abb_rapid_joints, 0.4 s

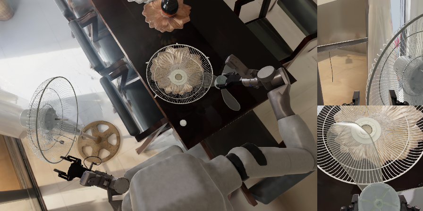R joints -47 56 48 -100 24 34 56, 335 -503 186, 52 27 -81, 45 -89 -1, 61. L joints 38 8 21 -124 13 -7 65, 310 330 287, 74 66 14, 66 -75 0, 45. Camera 90 2 1136, 28 -15 -95, -48 -88 0
T_ROB_R: MoveAbsJ [-46.9,55.8,48.0,-99.6,23.7,34.5,56.0], vmax, fine, tool0;
T_ROB_R: g_MoveTo 60.5;
T_ROB_L: MoveAbsJ [37.9,8.5,20.9,-123.7,13.5,-6.7,64.6], vmax, fine, tool0;
T_ROB_L: g_MoveTo 44.7;

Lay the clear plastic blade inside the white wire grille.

T_ROB_R: MoveAbsJ [-29.4,55.3,29.7,-95.7,27.0,38.9,46.8], vmax, fine, tool0;
T_ROB_R: g_MoveTo 19.7;
T_ROB_L: g_MoveTo 45.3;
